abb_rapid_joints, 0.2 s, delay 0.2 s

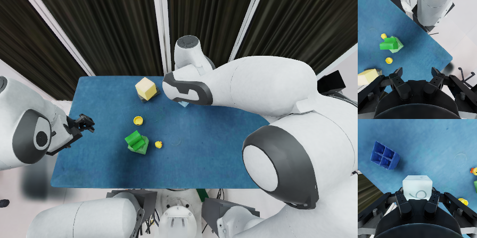R joints 14 26 15 -112 -10 137 111, 542 42 100, -1 0 -100, -85 53 1, 65. L joints 14 -52 16 -166 14 115 109, 240 389 246, 0 0 -100, -70 71 0, 85. Camera 114 21 851, 37 4 -93, 12 -99 0
T_ROB_R: MoveAbsJ [13.6,26.3,15.5,-112.1,-9.6,136.6,111.5], vmax, fine, tool0;
T_ROB_R: g_MoveTo 64.7;
T_ROB_L: MoveAbsJ [14.0,-51.7,16.3,-166.4,13.8,115.0,108.8], vmax, fine, tool0;
T_ROB_L: g_MoveTo 84.9;

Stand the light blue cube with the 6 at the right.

T_ROB_R: MoveAbsJ [10.7,17.3,15.9,-125.4,-7.3,141.6,108.7], vmax, fine, tool0;
T_ROB_R: g_MoveTo 24.4;
T_ROB_L: g_MoveTo 84.5;
